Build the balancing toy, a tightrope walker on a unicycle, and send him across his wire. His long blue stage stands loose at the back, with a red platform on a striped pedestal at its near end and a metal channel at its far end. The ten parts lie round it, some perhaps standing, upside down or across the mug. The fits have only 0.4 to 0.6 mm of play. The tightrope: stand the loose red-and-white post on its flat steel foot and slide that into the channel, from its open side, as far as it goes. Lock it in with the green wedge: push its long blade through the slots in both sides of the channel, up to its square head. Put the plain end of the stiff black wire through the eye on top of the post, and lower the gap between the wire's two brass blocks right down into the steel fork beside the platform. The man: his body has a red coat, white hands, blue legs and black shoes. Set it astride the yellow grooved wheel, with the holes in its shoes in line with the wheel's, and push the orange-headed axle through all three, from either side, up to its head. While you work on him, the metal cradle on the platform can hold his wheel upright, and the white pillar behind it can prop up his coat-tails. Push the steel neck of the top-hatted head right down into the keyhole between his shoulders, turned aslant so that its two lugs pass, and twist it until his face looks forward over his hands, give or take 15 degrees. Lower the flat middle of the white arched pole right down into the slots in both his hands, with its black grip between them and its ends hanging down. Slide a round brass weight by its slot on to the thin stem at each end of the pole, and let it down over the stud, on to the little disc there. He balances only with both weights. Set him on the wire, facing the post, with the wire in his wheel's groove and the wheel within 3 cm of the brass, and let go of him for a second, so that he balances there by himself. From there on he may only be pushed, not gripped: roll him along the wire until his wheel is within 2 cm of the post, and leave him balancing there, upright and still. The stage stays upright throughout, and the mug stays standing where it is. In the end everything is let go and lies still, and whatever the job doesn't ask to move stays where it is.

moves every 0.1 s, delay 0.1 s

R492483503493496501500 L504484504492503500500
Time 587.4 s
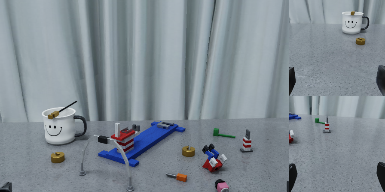C516 R579578371498516599600492503100 L429581371489513599599500511100

R484467507487491502500 L509468507484505500500
R480450512483490503500 L513451513481507499500
R481435516484490503500 L514442517482507499500
R483434523485492501500 L518444523482508500500
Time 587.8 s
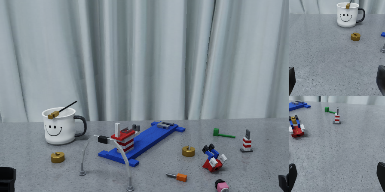C516 R575573373489535593599496513100 L432573373494531595600501506100

R485437528485493500500 L521447527483509502500
R482441534486492499500 L530452530483511502500
R476444537486490499500 L537455531484513502500
R471445544489491499500 L541456535487512502500
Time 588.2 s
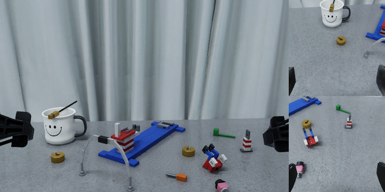C516 R568557382482554582598500521100 L440558381505551586600501494100

R470445549491493498500 L544456538490513502500
R481458534497496499500 L530468525495508501500
R492471516 L515480510498504500500
R499479503503500499500 L504487499
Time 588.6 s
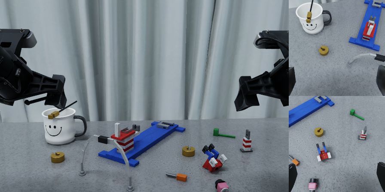C516 R559547396477566572596502528100 L451549393512563577598502483100

R500478499504500500500 L501488497
R501478499505500500500 L501488496
R502478498506500500500 L500487497503501499500
R501482498505500500500 L500489497
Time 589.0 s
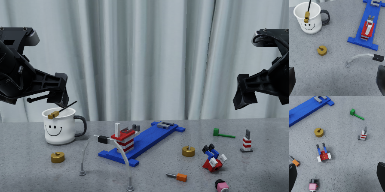C516 R559546397477566572596502528100 L452549393513563576598502482100

R501487498504500499500 L500492497
R501491498 L499495498
R501496499 L499497499
hold
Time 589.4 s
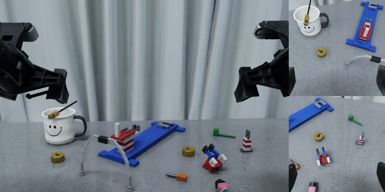C516 R559542397478563574596500528100 L452547392514562577598501481100

hold
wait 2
R507496518507503501490
R514491536515507502490
R518489550521509502483
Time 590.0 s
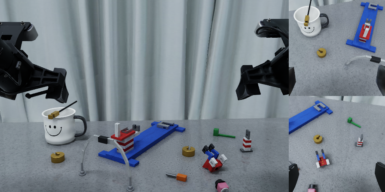C516 R560541399479560577596500526093 L452546392514562577598501481100

R518490556523509502487
R518491553525507501482
R517488549526506501487
R517486543528505500481
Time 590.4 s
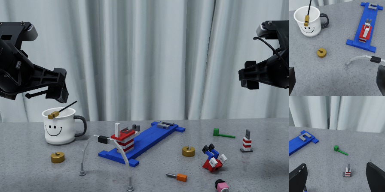C516 R565539415485539591598498517070 L452546392514562577598501481100

R516485538528504500486
R515485530529503500484
R514485524530502500489
R511492517530500501495
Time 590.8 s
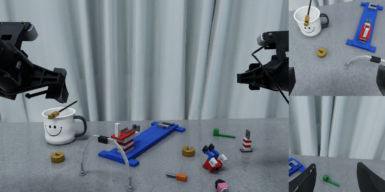C516 R569539428489513598599494512047 L452546392514562577598501481100

R508498511530498502500
R504517506522497502500
R503531502514497503500
R505550500501499503500
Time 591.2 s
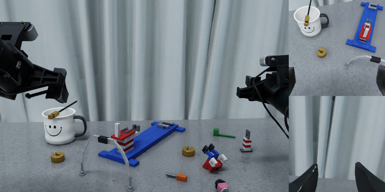C516 R571546434487489599599494513045 L452546392514562577598501481100

R507562500491500502500
R507565498486501501500
R506563496485501501500
R502560492485501501500
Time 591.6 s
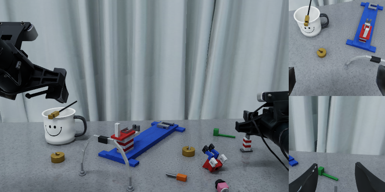C516 R572572434486507599599497515045 L452546392514562577598501481100

R500558489486500501500
R500534491492500501500
R500510494
R500492497504500501500
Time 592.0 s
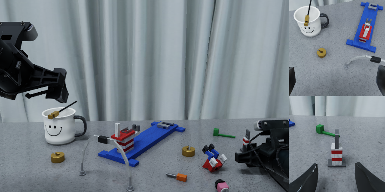C516 R572589431486522596599499515045 L452546392514562577598501481100

R500488498505500501500
R500488498504501501500
R500489498504501501500
R501490498504501500500
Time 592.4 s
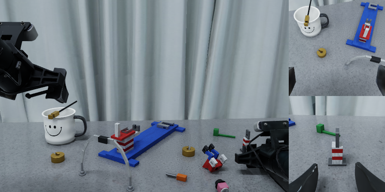C516 R572589431485522596599500515045 L452546392514562577598501481100

R501490499503501500500
R501493500
R501496500
hold
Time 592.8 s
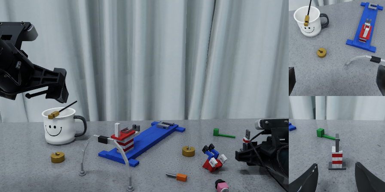C516 R572587431486519597599500514045 L452546392514562577598501481100

hold
hold
hold
hold
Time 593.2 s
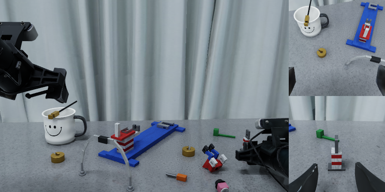C516 R572586431486519597599500514045 L452546392514562577598501481100

R499503510
R499504517
R498505521
R499506520499500500495
R499506517499500500495
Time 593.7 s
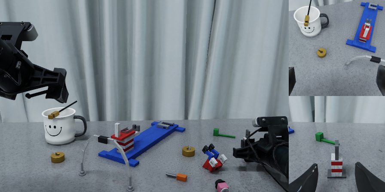C516 R572587435486518597599499514044 L452546392514562577598501481100

R499505515
R499504511
R499503510
R499502511
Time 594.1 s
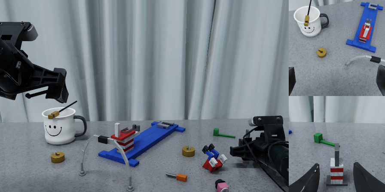C516 R571588439486518597599499514041 L452546392514562577598501481100

R499502512
R499502511
R499502507
R500501504
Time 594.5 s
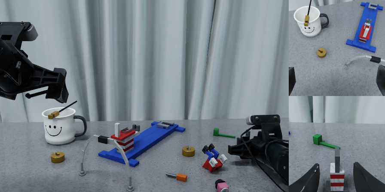C516 R571588442486519597599499514041 L452546392514562577598501481100

R500501503
R500501503
R500500503
R500500502
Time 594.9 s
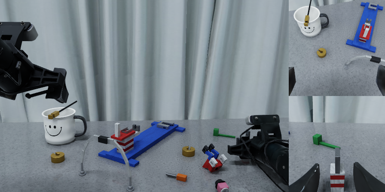C516 R571588442486519597599499514041 L452546392514562577598501481100

hold
hold
R500500500501499500466
R500500500501499500466
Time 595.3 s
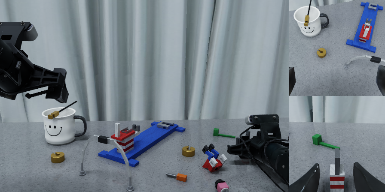C516 R571588443486519597599499514033 L452546392514562577598501481100

R499499500501499500482
R499498500501499500493
R499498500501499500492
R499498500501500500492
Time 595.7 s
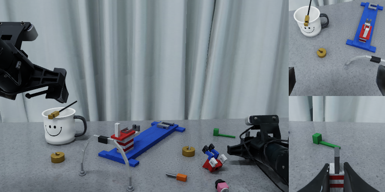C516 R571589443486519597599499515016 L452546392514562577598501481100

hold
hold
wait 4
R499489499498499500490
R497479498496498501490
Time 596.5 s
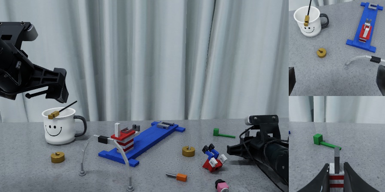C516 R570588443486519597599499515016 L452546392514562577598501481100

R488463504499493502490
R481452511503488504490
R472452518505482505490
R467456521505479505490
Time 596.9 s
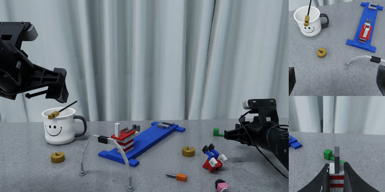C516 R566577445476517596597502524016 L452546392514562577598501481100

R465467521502478502490
R466478521498479500490
R480492515496487499490
R482502515493488498490
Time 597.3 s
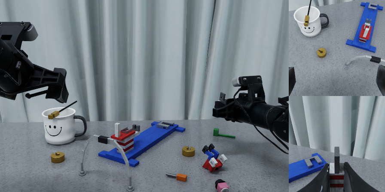C516 R552565453450510586587503550016 L452546392514562577598501481100

R480506517491487496490
R477509524490488494490
R478511529491490493490
R486510526493495494490
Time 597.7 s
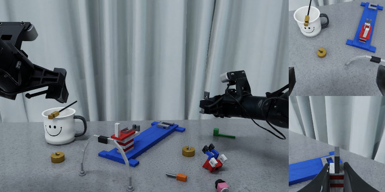C516 R543566458435519573575503566016 L452546392514562577598501481100

R486506528498498497490
R484500533502501499490
R482495538505501500490
R489492528504503501490
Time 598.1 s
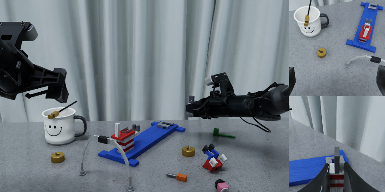C516 R534571466428523565567499575016 L452546392514562577598501481100

R489495523503504502490
R487497521503504503490
R489496521504504503490
R497497517503506503490
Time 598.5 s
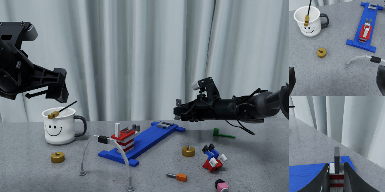C516 R526576472424522561562498578016 L452546392514562577598501481100

R503496513503507503490
R507494512503508503490
R510493511503508503490
R511493510502508503490
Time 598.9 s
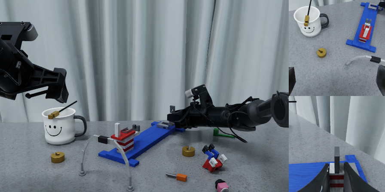C516 R522581473423521560561497579016 L452546392514562577598501481100

R510493509501508503490
R510493509500508502490
R510494508500507502490
R510494508500507502490
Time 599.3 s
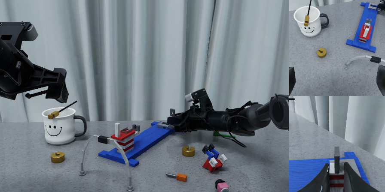C516 R522583473423520561561496579016 L452546392514562577598501481100

R510493508500507502490
R510490508500508502490
R510487508500508502490
R510488508500507502490
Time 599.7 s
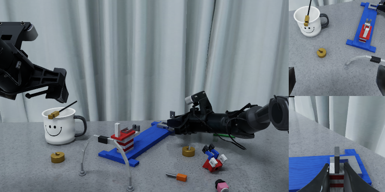C516 R522585473423520560561497579016 L452546392514562577598501481100

R511488508500507502490
R510488508500507502490
R509489507500507501490
R508489505500505501490
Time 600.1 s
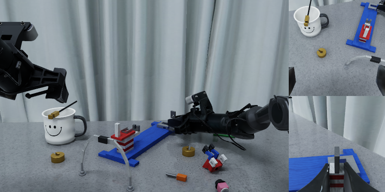C516 R523585474424520562563498577016 L452546392514562577598501481100

R505490503501503500490
R502493501
R501497500
hold
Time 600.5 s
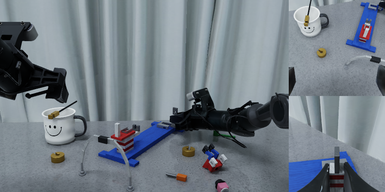C516 R524582475427520565566498575016 L452546392514562577598501481100

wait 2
R501502502500501500490
R501504504499501501490
R500505505
R500507505
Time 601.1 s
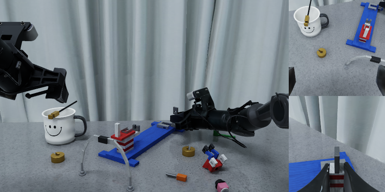C516 R525582475427520566567498575016 L452546392514562577598501481100

R500506504
R500506503
R500504503
R500503503
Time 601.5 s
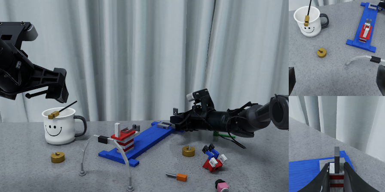C516 R525583476427520566567498575016 L452546392514562577598501481100

R500503503
R500503502
R500502501
hold
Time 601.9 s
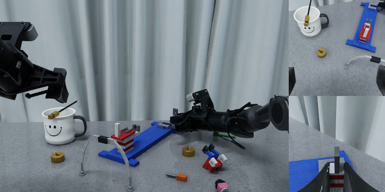C516 R524584476427520566567498574016 L452546392514562577598501481100

hold
hold
hold
hold
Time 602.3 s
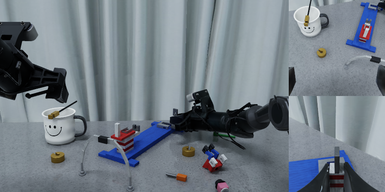C516 R524584476427520566567499574016 L452546392514562577598501481100

R500503500
R499505500
R499506500499500500490
R499506500
R498505500
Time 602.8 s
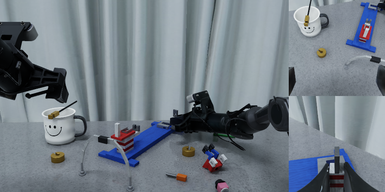C516 R525585477427520566567500574016 L452546392514562577598501481100

R498504500
R498505500
R497505500
R496504501
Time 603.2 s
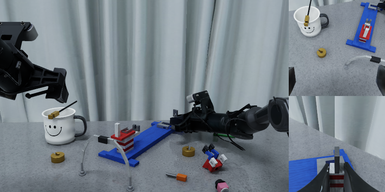C516 R525585477427519566567500574016 L452546392514562577598501481100

R496504502
R495504500
R495503499
R495504497
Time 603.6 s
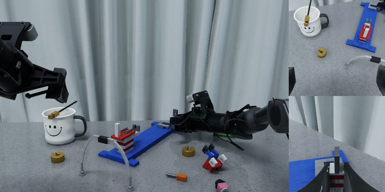C516 R525585478427519566567500574016 L452546392514562577598501481100

R495504496
R494504495499499499490
R494505495499497499490
R494505495499496498490
R494504495499495498490
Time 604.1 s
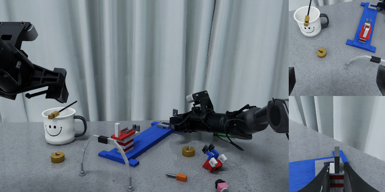C516 R524585478427519566567500574016 L452546392514562577598501481100

R493504495499494498490
R493505495499494499490
R495505496499494499490
R497504497500494499490
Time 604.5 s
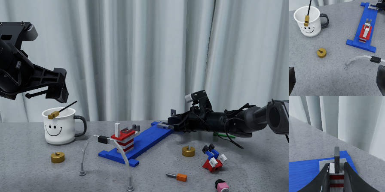C516 R523585477425520563564500577016 L452546392514562577598501481100

R497505497499494499490
R497505497499495499490
R497504497499495499490
R497504498499495499490
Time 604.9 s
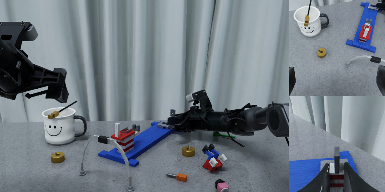C516 R523585478422520559560500580016 L452546392514562577598501481100

R497504498499495500490
R497504498499495500490
R497504498499495499490
R497504498499495499490
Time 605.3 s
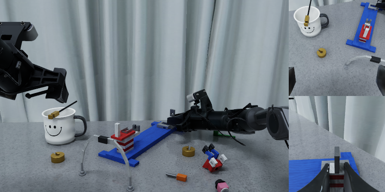C516 R522585478419520555556499583016 L452546392514562577598501481100

R498504499499496499490
R498503500500497500490
R499503500
R499503500
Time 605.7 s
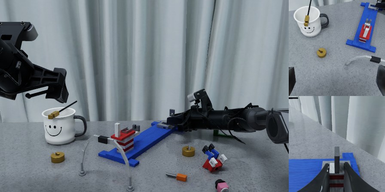C516 R522585478417520552553499585016 L452546392514562577598501481100

R499503500
R499503500
R499503500
R499503500
